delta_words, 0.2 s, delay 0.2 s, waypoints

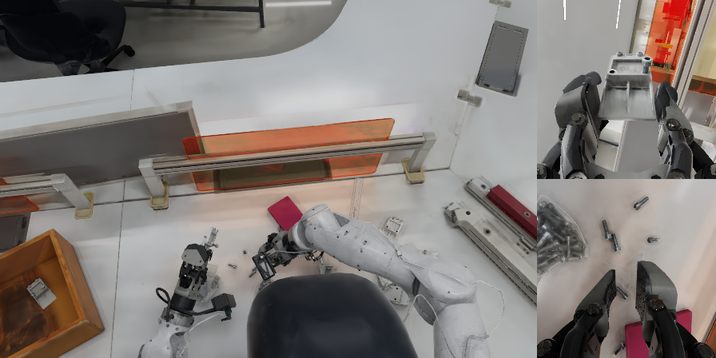R -30 1166 413, -60 80 -2, -49 -34 80, 19. L -179 978 360, 34 -26 90, 18 96 22, 49. Camera 1257, -2 87 50, 100 2 0

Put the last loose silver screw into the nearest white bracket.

R left 2 down 27 away 5 tipaway 2 ccw 5 tipright 7 open 1 L right 1 up 1 tipaway 0 close 44
